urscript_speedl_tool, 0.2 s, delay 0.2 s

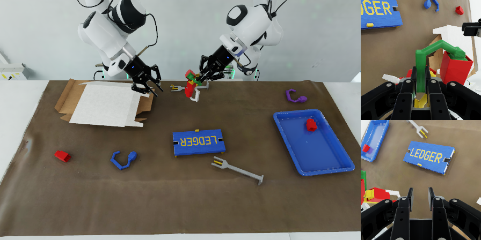R -77 640 594, 62 76 -21, -74 48 -47, 28. L 98 635 661, -65 71 -27, -76 -63 18, 14. Camera 876, 2 82 58, 100 -2 0

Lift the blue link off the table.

speedl(in_tool([0.021, 0.098, 0.012, -0.11, -0.16, -0.12]), a=5) # right
rq_move(173) # right
speedl(in_tool([0.010, 0.006, -0.001, -0.10, -0.11, 0.25]), a=5) # left
rq_move(255) # left
